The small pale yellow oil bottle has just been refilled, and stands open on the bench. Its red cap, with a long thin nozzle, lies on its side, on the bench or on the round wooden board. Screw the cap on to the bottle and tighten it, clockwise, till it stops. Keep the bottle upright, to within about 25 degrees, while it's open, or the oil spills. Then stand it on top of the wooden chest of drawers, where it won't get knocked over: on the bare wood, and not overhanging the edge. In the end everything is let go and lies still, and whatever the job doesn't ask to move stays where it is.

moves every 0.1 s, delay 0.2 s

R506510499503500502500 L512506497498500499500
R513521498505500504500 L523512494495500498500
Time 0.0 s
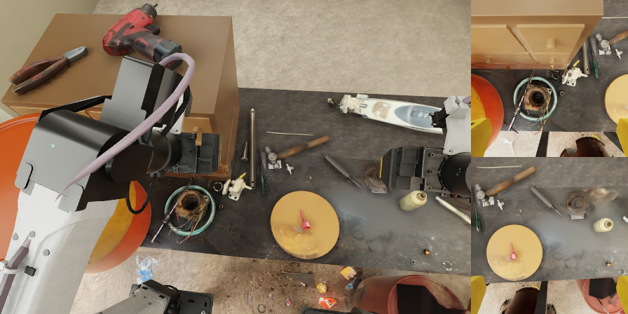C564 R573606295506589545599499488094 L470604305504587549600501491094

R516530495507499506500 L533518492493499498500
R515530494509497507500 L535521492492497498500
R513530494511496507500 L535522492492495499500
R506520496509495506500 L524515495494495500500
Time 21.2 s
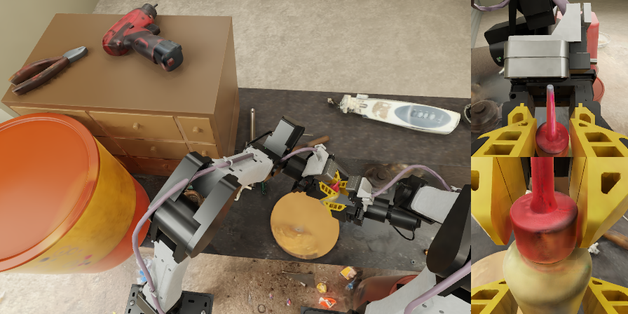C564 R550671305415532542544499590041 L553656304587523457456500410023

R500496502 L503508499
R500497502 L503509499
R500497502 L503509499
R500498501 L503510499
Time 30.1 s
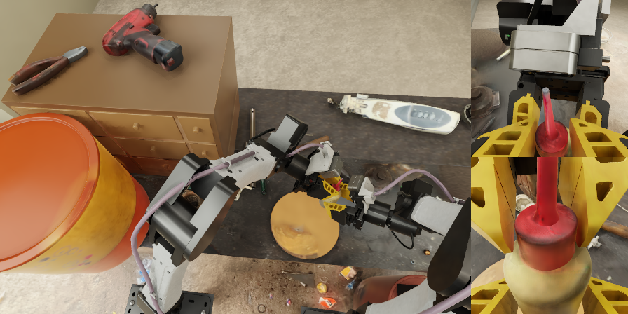C564 R550669304417533545550508586041 L553656304585530457459489410023

R501498507510494500490 L499509502507507496500
R500499506508497500490 L499510501506504497500
R499499504504499501490 L499510501504501499500
R498499503502499503490 L499511502
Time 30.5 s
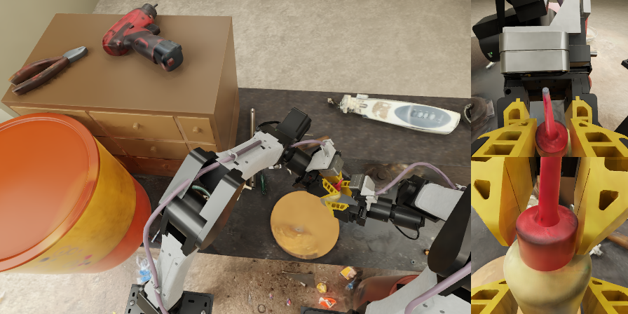C564 R551668304414531540543501590041 L553655304582528449449493414023

R498499503501499503490 L498511502
R498500502 L498511502
R498499502 L498511501
R498499501 L498510501
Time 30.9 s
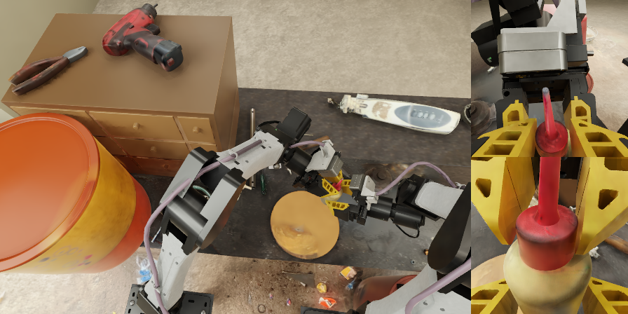C564 R551668305413530540542499591041 L553655304582527449448496415023

R498498501 L498509500
R498498501 L498509500
R498498501 L498508499
R498498501 L498508499
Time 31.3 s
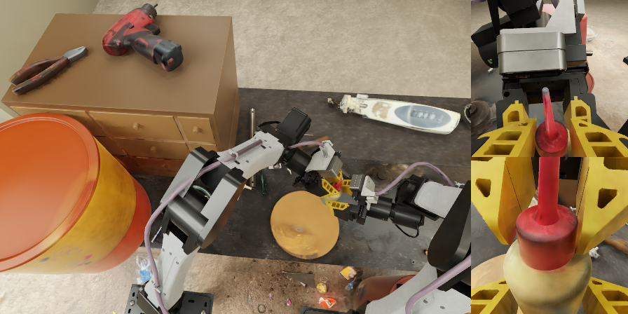C564 R551669305413529540542499591041 L554655304582527449448497415023

R500498500500500500490 L499504500500500501514
R501499500 L500500500500500500500
R503501500 L500498499499500500526
R505502500 L500495499499500499518
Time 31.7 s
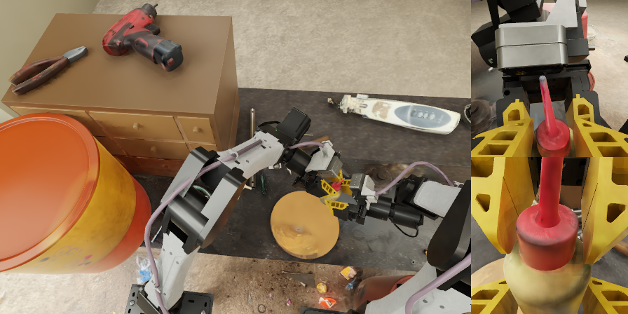C564 R550668305413528540541500591041 L553656304582528450448497415032

R506504500500501496490 L500495498499501499508
R506507499500500495490 L499492497
R506508498499500494490 L499491497498501498500
R505507498499500495490 L500489498498501498500
